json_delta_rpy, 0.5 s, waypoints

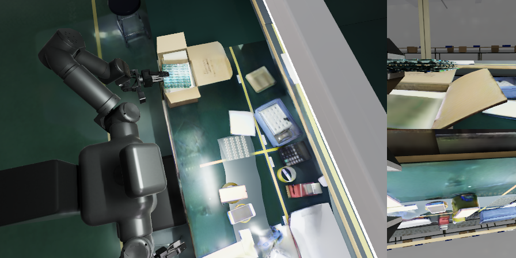R 96 -307 82, 91 24 -34, 37 -9 93, 58. L 188 504 274, 98 6 -18, -18 -1 -98, 16. Camera 197 -114 1213, 7 31 -95, 98 -22 0

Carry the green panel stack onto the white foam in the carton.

{"right": {"position": {"x": 0.0, "y": 0.1, "z": 0.0}}, "left": {"position": {"x": 20.9, "y": 64.6, "z": -18.9}, "rotation": {"roll": 1.1, "pitch": 5.4, "yaw": 3.0}, "grip": 0.00}}
